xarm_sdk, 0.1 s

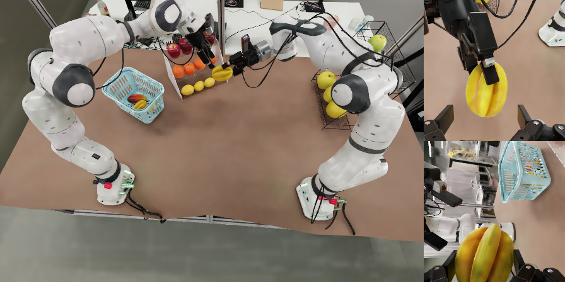R 463 -15 360, -43 86 -27, 22 -19 -96, 73. L 464 43 411, -16 -55 -82, -98 -4 22, 87. Camera -286 2 1112, 44 2 -90, 7 -100 1
right.set_servo_cartesian([463.1, -15.0, 360.0, -105.6, -6.4, 28.2])
right.set_gripper_position(694)
left.set_servo_cartesian([463.8, 42.6, 411.4, 165.2, -31.9, -79.6])
left.set_gripper_position(828)

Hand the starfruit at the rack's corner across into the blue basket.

right.set_servo_cartesian([466.2, -14.6, 361.8, -104.6, -4.4, 26.1])
right.set_gripper_position(316)
left.set_servo_cartesian([472.9, 32.1, 410.4, 165.3, -34.0, -80.2])
left.set_gripper_position(824)
